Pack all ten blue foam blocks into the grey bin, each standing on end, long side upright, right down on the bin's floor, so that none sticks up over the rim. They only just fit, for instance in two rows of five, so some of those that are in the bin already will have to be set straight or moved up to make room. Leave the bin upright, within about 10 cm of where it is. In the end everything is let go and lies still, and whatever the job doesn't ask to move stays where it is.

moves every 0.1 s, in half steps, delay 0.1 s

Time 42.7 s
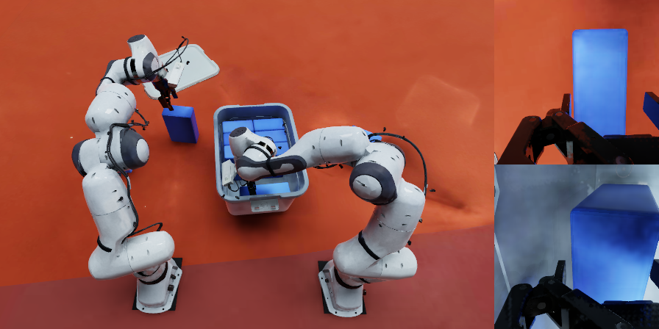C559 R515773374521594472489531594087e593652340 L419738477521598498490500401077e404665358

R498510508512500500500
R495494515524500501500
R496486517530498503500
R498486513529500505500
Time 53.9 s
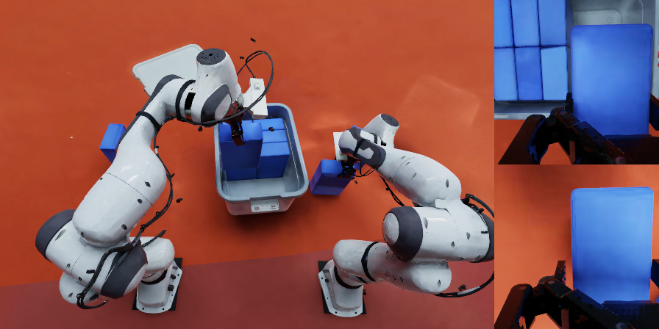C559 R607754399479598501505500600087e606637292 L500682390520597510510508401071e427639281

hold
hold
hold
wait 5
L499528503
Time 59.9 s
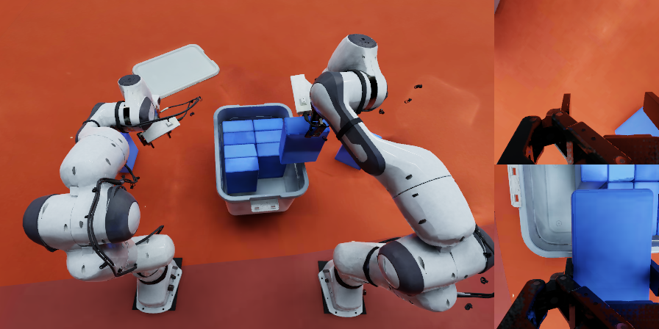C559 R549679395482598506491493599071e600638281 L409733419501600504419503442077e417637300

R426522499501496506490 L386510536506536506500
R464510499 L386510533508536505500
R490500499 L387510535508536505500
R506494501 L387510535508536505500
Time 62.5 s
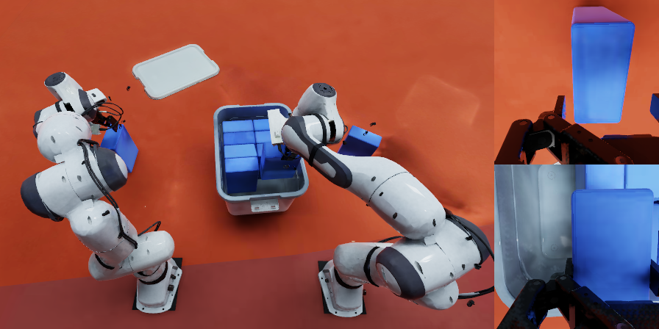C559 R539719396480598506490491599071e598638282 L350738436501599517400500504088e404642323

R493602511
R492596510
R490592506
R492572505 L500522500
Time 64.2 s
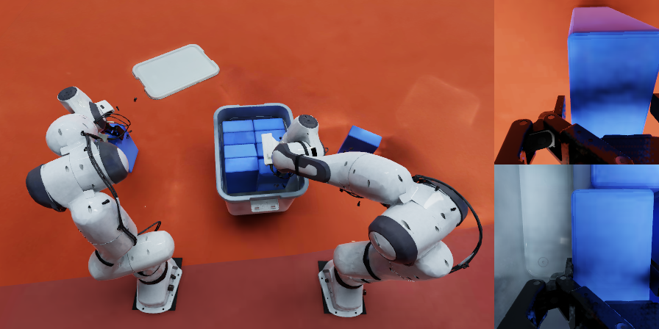C559 R537752399479598506490491599071e597638299 L350755437501599517400500504088e402645329

hold
hold
R500502500502500499514 L500498500500500500460
R500502500502500499506 L500498500500500500460
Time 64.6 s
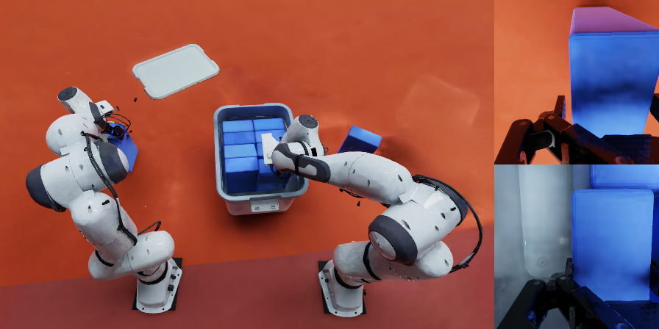C559 R537752400479598507490491599071e597638299 L350755437501599517400500504085e402645329

R500502500500500500506 L500500500500500500460
R502502496 L500502500500500500460
R501474494 L503478498500500500460
R500450493 L508454497500502500460
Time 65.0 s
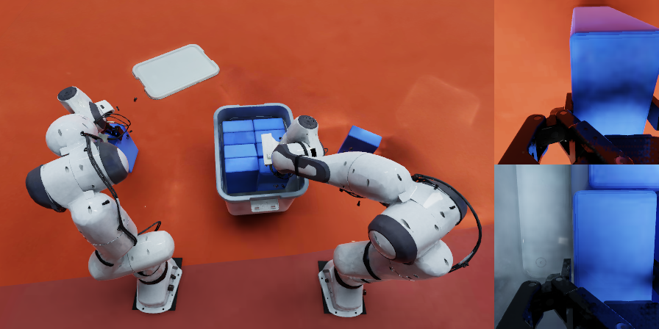C559 R537752400479598507490491599077e597638297 L350754437501598517400500504071e403644327

R506422491 L533418484501508502460
R511416491 L553404472499514503490
R536426506499506498500 L577414461498520501490
R559440515498510497500 L582428458500522500490
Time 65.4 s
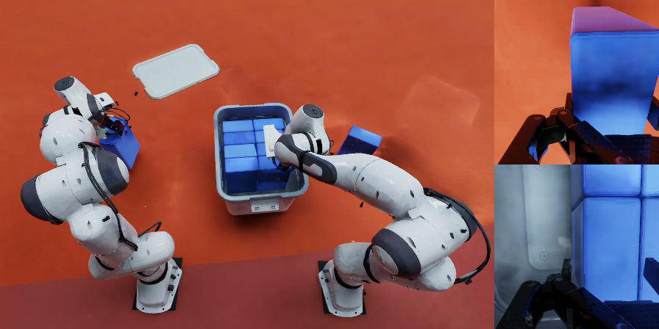C559 R539735400479598508492490599077e598638290 L361736432502598517401500515071e407640316

R593464529496514493500 L585436459501524502490
R605474536496516493500 L589436457502524503490
R613488543496516493500 L590436456499524503490
R611496542497516495500 L590438456499526503490
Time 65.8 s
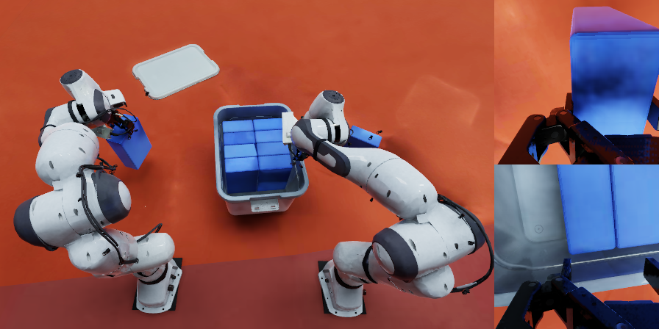C559 R561729408485598508504492600077e599638290 L381722424505598518406499533071e413637300

R609504543496516493500 L587440458499526503490
R609506543496516493500 L589438457501524502490
R607508544494516494500 L589440454501524502490
R607508544495518496500 L590440456501524502490
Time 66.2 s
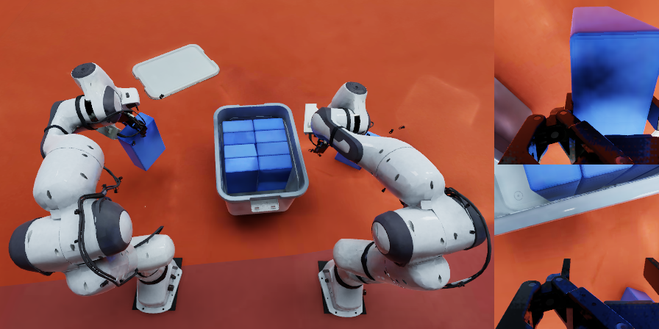C559 R585731418490599507517494598077e602637297 L400710415507598517414497551071e416638286

R610510545495516496500 L591440457501524502490
R607510544496516493500 L591440457501526502490
R607510544494516494500 L591440457500526500490
R607510544494516494500 L591440457500524500490
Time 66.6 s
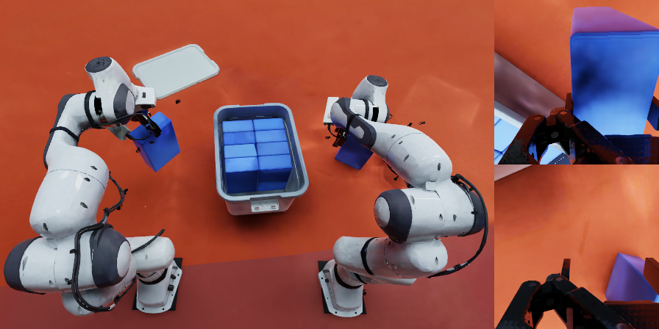C559 R606733426494600506528496596077e606638306 L418699407509598516425496566071e417640276

R610510545495516496500 L592442459501524502490
R607510544494516494500 L594442458501526502490
R605510543492516495500 L596444457501526502490
R605510543492516495500 L594446458500524500490
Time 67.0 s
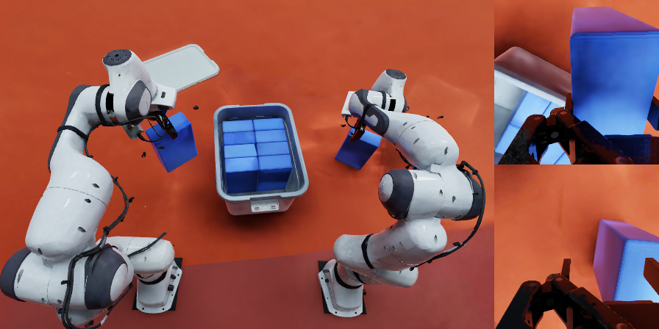C559 R632736437498600502541498591077e614641320 L441686396511598515441495581071e416641270

R590508538496514498500 L599458458501524502490
R573506530496512498500 L601466458501526502490
R532498513496506498500 L604476459501526502490
R507496503 L605482461500526500490
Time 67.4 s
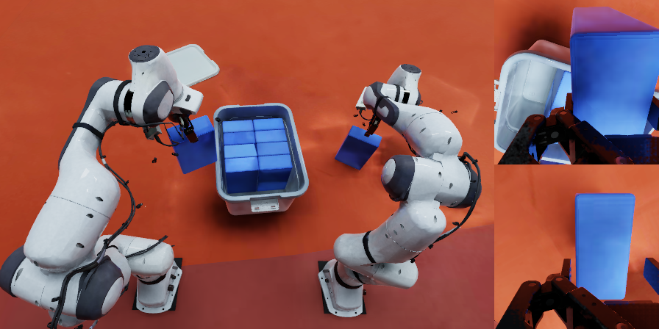C559 R648738443500600500548500587077e619645329 L464679387513598513459493591071e415642270

R493496497 L606492462500526500490
R498498497 L609496463501526502490
R501498494 L607504464503524501490
L605510465502524499490
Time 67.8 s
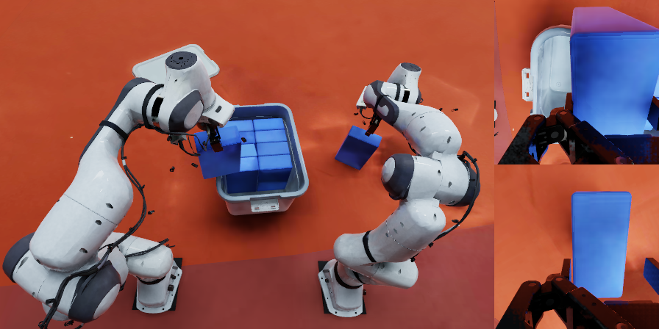C559 R648738443500600500548500588077e619646330 L487679378515598511479492597071e415641272

L585520471502520499490
L571520477502518499490
L534508491502508499490
L509500499
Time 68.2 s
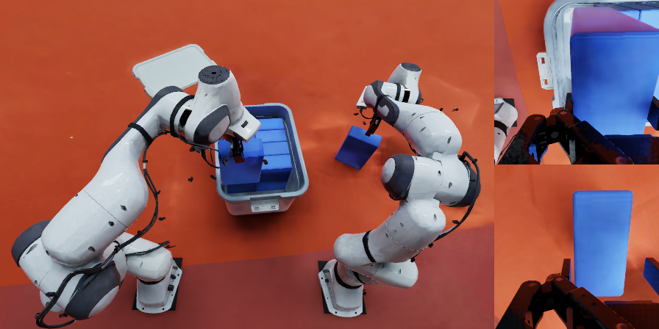C559 R648737443500600500548500588077e619646329 L502683372517598509491492599071e416640275

L494494506
L497494502
L498496501
L498496501
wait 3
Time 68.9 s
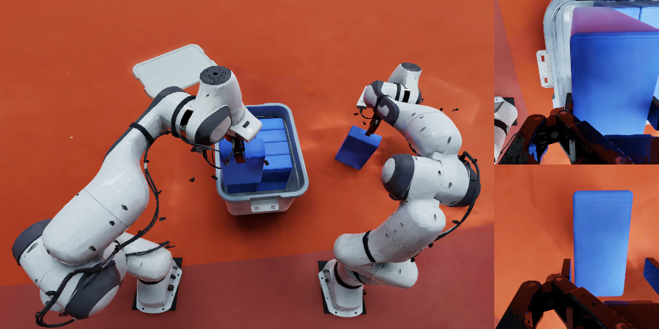C559 R648737443500600500548500588077e619646329 L501683373517598510490492599071e416640275

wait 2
R500500500500500500510 L500528500
R500500500500500500510 L500558500
R498500501500500500508 L503590501
R498500501 L507598500
L507600503
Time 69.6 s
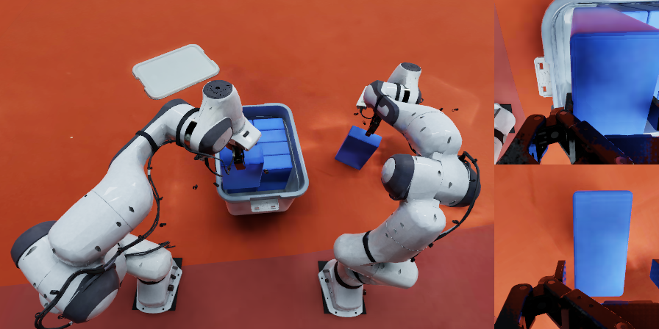C559 R647737443500600500548500588087e619646329 L501698373516598510490492599071e416640274

L506600506
L505600508
R500502500 L508602509
L509602511
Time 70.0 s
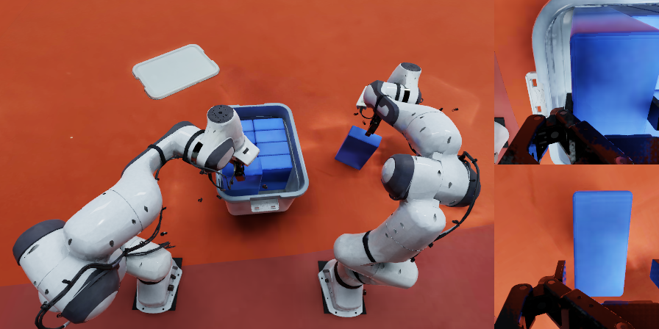C559 R647737443500600500548500588087e619646329 L502720374516598510490492599071e416640276

L509600511
L508596509
L508592505
R500522500 L507570503
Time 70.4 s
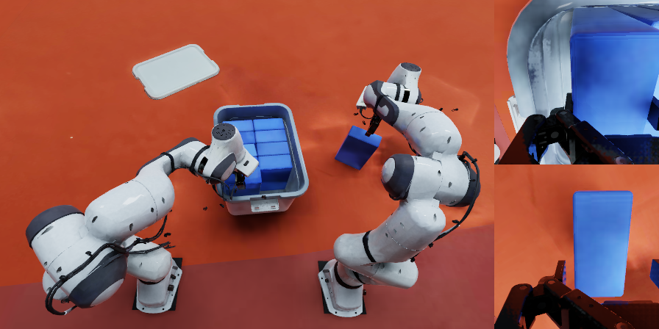C559 R647737443500600500548500588087e620646330 L502740376516598510490492599071e419638282

R500546500 L506552501
R501566502 L505534504
R501566502 L503532505
R500552500 L503532508
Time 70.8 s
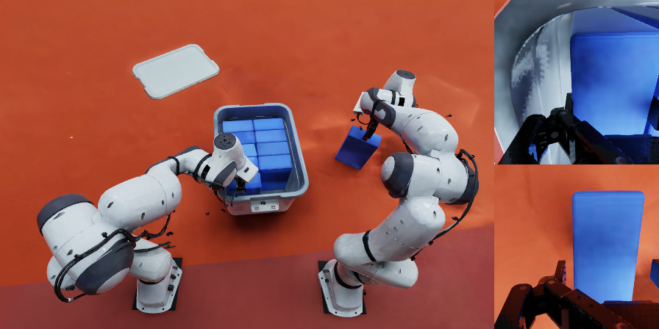C559 R647747443500600499548501588087e620647332 L503748377517598510490492599071e422638287

R500544500 L501530506
R501522502 L502518503
R501506502 L503506501
R500496500
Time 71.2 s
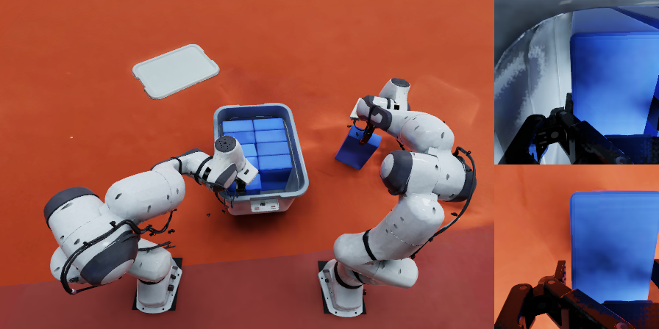C559 R648755444500600500548500588087e621648334 L503753378517598510490492599071e423637290

hold
hold
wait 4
R500500500500500500460 L500500500502500499514
R500500500500500500460 L500500500502500499506
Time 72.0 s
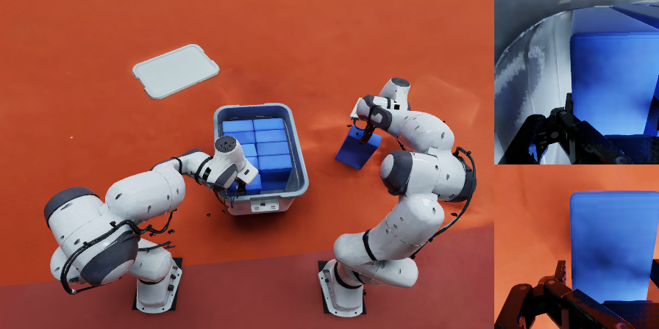C559 R648755443500600500548500588084e621648334 L504753378517598510490491599071e423637290

R499500498500500500460 L499500498500500500506
R499498498500500500460
R496474498500498500460 L500476496
R494448494500498500460 L500452496
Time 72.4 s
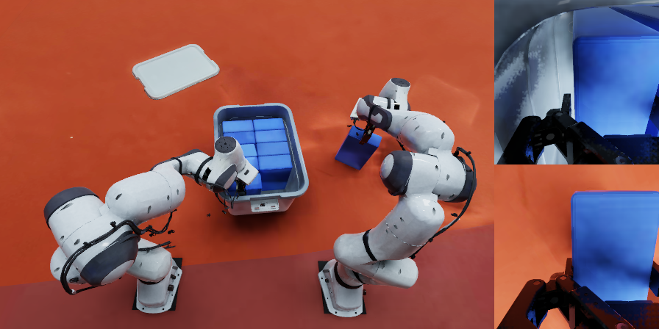C559 R647754443500600500548500588071e620647332 L503752378517598511490491599077e422638288

R475410483500496500460 L496424493
R458396470500492500490 L491416494
R439400458502488499490 L466418502498498497500
R433410452502488499490 L441424511
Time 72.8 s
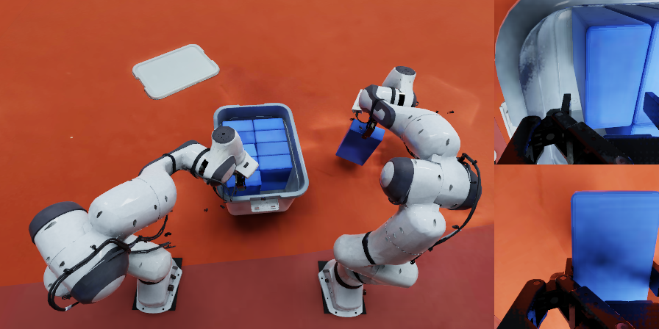C559 R639733438501600500543499590071e615642322 L501734378517598511489491599077e418639280

R428418448503488501490 L411438520497496495500
R428416448501486502490 L402448523497494495500
R427416447500486500490 L393460529497494495500
R426418449502488499490 L393464529497494495500
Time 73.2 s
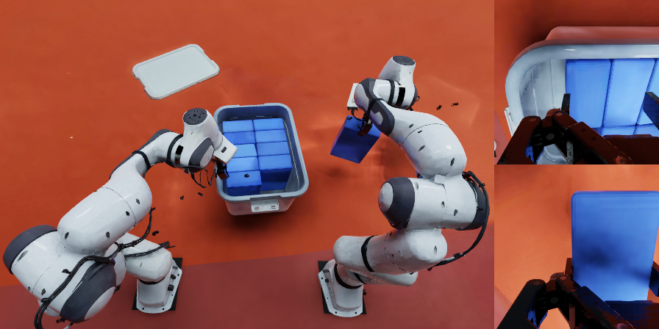C559 R624715426502600501534498594071e608638307 L480722383521597510484493599077e412641271

R423420449502486499490 L391468530499494494500
R424420446502486499490 L391468530499494494500
R424422446502486499490 L391470530498494497500
R422422447502486499490 L392468531498496497500
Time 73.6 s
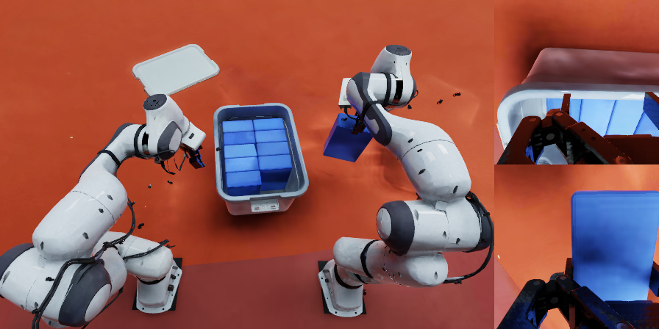C559 R608698415503600503524496597071e603637294 L457716390524597511479495598077e409643268

R421426445500486500490 L391468533499496494500
R417426446500486500490 L391472533499494494500
R412438446500486500490 L392474534498494497500
R406446443503486501490 L395472535498494497500
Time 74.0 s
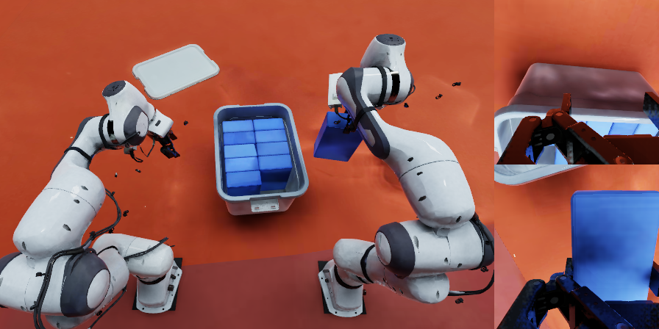C559 R590683403503600504513495599071e600638284 L433709397527596512474496596077e408642269

R400466442503486501490 L390470535497494495500
R398476441503486501490 L389472534497494495500
R392492444501486502490 L392472534497494495500
R392498444501486502490 L395472535499496494500
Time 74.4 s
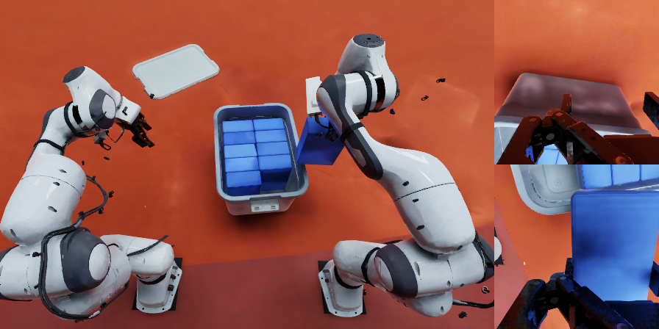C559 R568677391502600506501494600071e598640276 L410703404530595512468498595077e407640277

R396510442501486502490 L410476530500496496500
R397518444503488501490 L428480524498496497500
R414524457504490502490 L468490513
R430526466502490503490 L492498505
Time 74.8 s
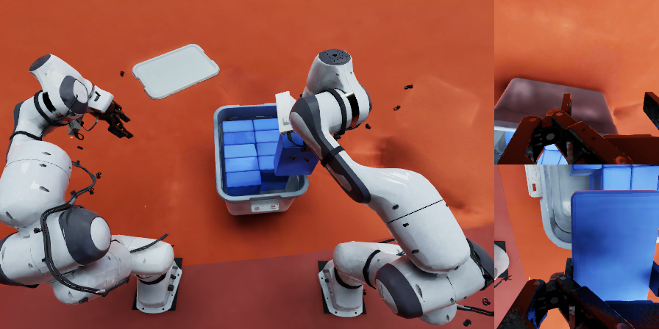C559 R546681379501600508492492599071e598641271 L394699408532594512465500594077e406639284

R466514483 L506502501
R489502497
R502496503
hold
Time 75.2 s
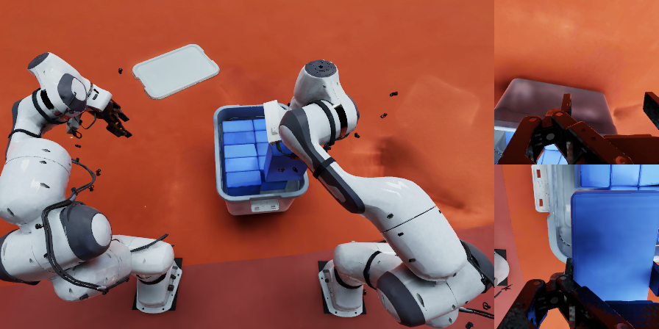C559 R542683377499600508490492599071e597642269 L395699408532594512465500594077e406638285

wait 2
R498528501
R499556503501502497490
R499590503
R498598501
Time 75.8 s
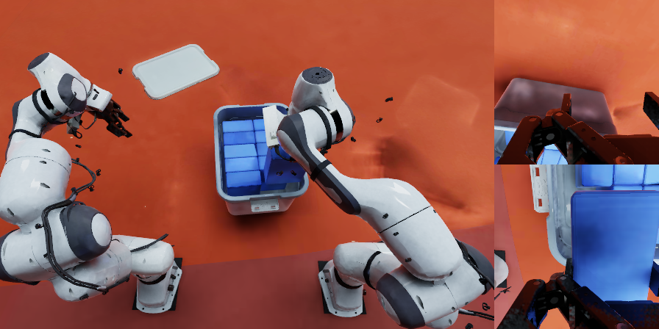C559 R542693377501600508490493599071e597642267 L395699408532594512465500594077e406638285

R498602504
R495600508
R494600509
R492600510
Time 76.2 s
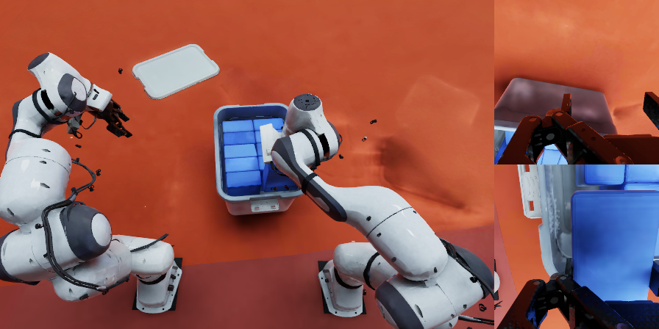C559 R542714378501600508490492599071e596643266 L395699408532594512465500594077e406638285

R493600511
R493600511
R492596510
R493592507
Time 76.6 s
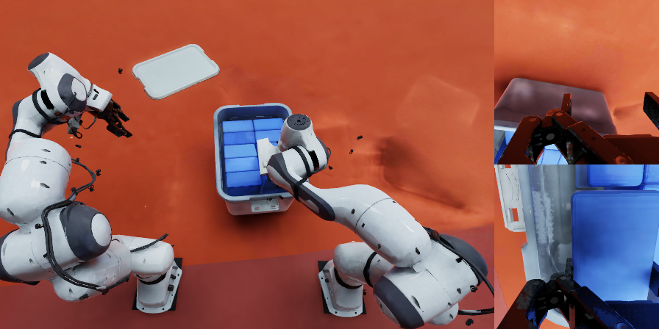C559 R541736380500600508490492599071e595641271 L395699408532594512465500594077e406638285

R494570506
R496552505
R496534505
R496532505
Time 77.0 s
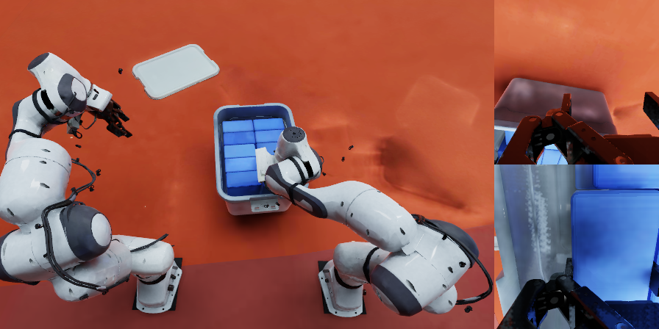C559 R540748380500600508490492599071e593640277 L395699408532594512465500594077e406638285

R497530507
R497530507
R499518506
R499506503
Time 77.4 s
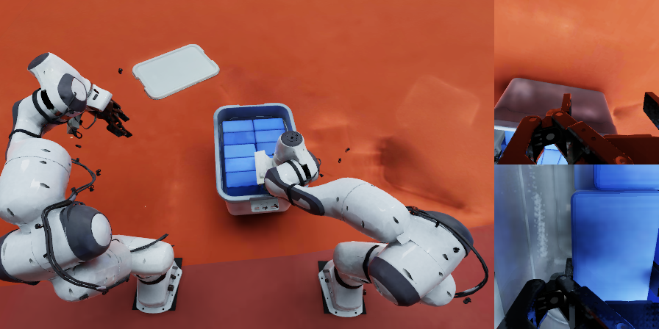C559 R540753381500600508490492599071e593639280 L395699408532594512465500594077e406638285

hold
hold
R500500500500500500514
R500500500500500500506
